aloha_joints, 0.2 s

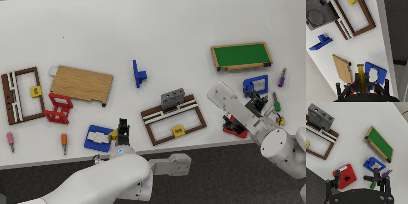R joints 26 28 -37 -99 -4 63 19, 545 -153 126, 67 10 -74, 59 -68 44, 69. L joints -75 31 111 -92 -7 54 -19, 526 128 76, 63 4 -78, -76 25 -60, 10. Camera 193 89 1060, 38 -5 -92, -12 -99 0
[-1.307, 0.541, 1.938, -1.598, -0.120, 0.949, -0.324, 0.15, 0.446, 0.485, -0.644, -1.720, -0.074, 1.092, 0.334, 0.97]

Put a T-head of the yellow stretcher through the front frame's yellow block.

[-1.404, 0.443, 2.044, -1.556, -0.072, 0.894, -0.446, 0.00, 0.354, 0.390, -0.494, -1.741, -0.072, 1.145, 0.295, 0.97]
